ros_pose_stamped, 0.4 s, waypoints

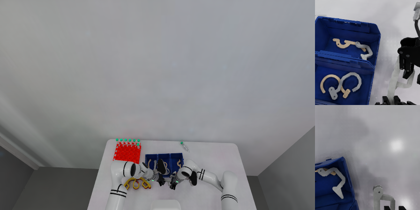R 325 -49 85, 3 24 -97, -98 19 2, 19. L 359 5 75, 11 -40 -91, -97 -25 -1, 12. Camera -58 28 1317, 68 1 -73, -1 -100 -2
right_pose: {position: {x: 0.3245, y: -0.0495, z: 0.0852}, orientation: {x: -0.630, y: 0.767, z: 0.084, w: 0.090}}
right_gripper: {position: 0.0190}
left_pose: {position: {x: 0.3586, y: 0.0047, z: 0.0746}, orientation: {x: 0.773, y: -0.597, z: 0.171, w: 0.128}}
left_gripper: {position: 0.0120}

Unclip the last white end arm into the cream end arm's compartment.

right_pose: {position: {x: 0.3251, y: -0.0463, z: 0.0704}, orientation: {x: -0.630, y: 0.767, z: 0.083, w: 0.090}}
right_gripper: {position: 0.0000}
left_pose: {position: {x: 0.3585, y: 0.0047, z: 0.0746}, orientation: {x: 0.771, y: -0.599, z: 0.172, w: 0.129}}
left_gripper: {position: 0.0000}
